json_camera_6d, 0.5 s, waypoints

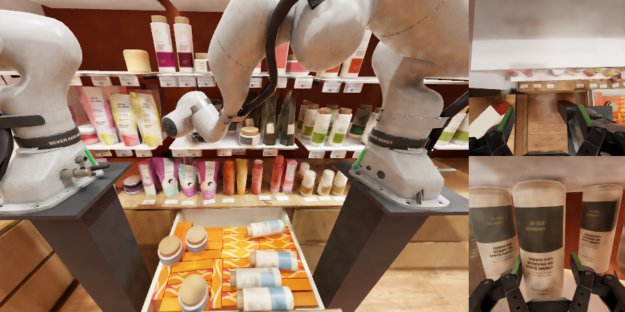R -98 -214 833, 34 -36 87, -94 -17 30, 71. L -699 -354 432, -1 55 84, 100 -2 3, 91. Camera 851, 1 -89 -46
{"right": {"position": [-0.098, -0.214, 0.833], "rotation": [-0.041, 0.919, 0.393, -0.940, -0.168, 0.296], "gripper": 0.071}, "left": {"position": [-0.699, -0.354, 0.432], "rotation": [-0.037, -0.835, 0.548, 0.999, -0.025, 0.030], "gripper": 0.091}}

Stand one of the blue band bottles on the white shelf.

{"right": {"position": [-0.164, -0.144, 0.661], "rotation": [-0.040, 0.920, 0.390, -0.936, -0.171, 0.307], "gripper": 0.070}, "left": {"position": [-0.699, -0.354, 0.432], "rotation": [-0.037, -0.835, 0.548, 0.999, -0.025, 0.030], "gripper": 0.091}}
